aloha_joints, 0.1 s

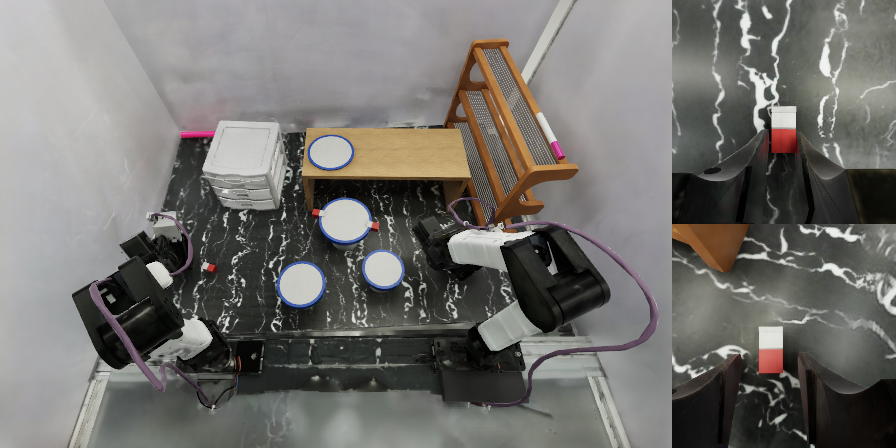R joints 24 90 33 -30 54 87, 243 -327 22, 34 -73 -59, -91 -41 -1, 45. L joints 38 81 22 14 22 21, 267 445 23, 74 11 -66, 14 -99 -1, 18. Camera -122 11 846, 51 2 -86, 0 -100 -2
[0.662, 1.412, 0.382, 0.240, 0.380, 0.362, 0.19, 0.422, 1.576, 0.583, -0.532, 0.945, 1.526, 0.50]

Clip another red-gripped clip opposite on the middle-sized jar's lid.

[0.662, 1.412, 0.380, 0.247, 0.380, 0.361, 0.00, 0.419, 1.572, 0.581, -0.527, 0.941, 1.519, 0.46]
